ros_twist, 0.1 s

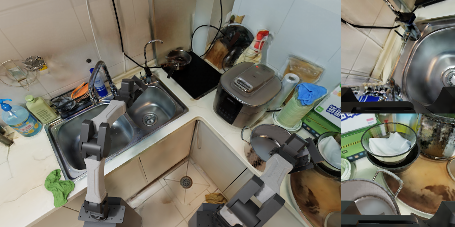R 231 -570 131, 16 -78 -60, -99 -17 -5, 50. L 599 251 114, 83 16 -54, -27 -74 -62, 52. Camera -100 -49 952, 57 3 -82, 6 -100 0

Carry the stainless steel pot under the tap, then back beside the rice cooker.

right_twist: {linear: {x: -0.005, y: 0.003, z: -0.111}, angular: {x: 0.01, y: 0.01, z: 0.03}}
right_gripper: {position: 0.050}
left_twist: {linear: {x: 0.094, y: 0.025, z: -0.053}, angular: {x: 0.00, y: 0.00, z: 0.00}}
left_gripper: {position: 0.052}
